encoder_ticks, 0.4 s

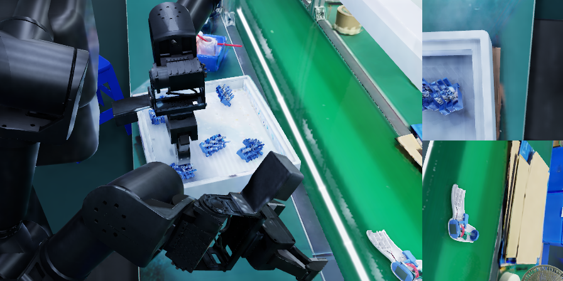R joints 21 -8 -24 -153 13 71 50, 367 -325 206, 81 22 -54, 27 -96 1, 107. L joints -73 22 -109 -133 -27 30 -83, 206 -24 116, 0 -1 -100, -8 100 -1, 0. Camera 161 -708 780, 11 73 -67, 99 -16 -1
2286,1953,1780,308,2201,2851,2616,107,1214,2303,803,532,1744,2387,1104,0

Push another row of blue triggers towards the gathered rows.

2286,1953,1780,308,2201,2851,2616,107,1246,2276,763,591,1717,2387,1138,0
